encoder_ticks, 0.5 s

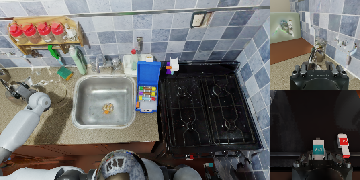R joints 37 -66 -123 91 -142 -27 27, 67 -505 -166, 82 0 -58, 0 100 1, 34. L joints 137 3 -90 -104 -108 -5 -75, 520 681 213, 50 80 -34, 85 -53 0, 52. Camera 21 -42 1143, 43 1 -90, -3 -100 -2
2471,1298,648,3086,436,1746,2356,34,3612,2081,1028,864,817,1996,1199,52

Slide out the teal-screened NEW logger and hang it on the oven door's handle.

2530,1282,642,3059,399,1761,2359,0,3612,2081,1028,864,817,1996,1199,52
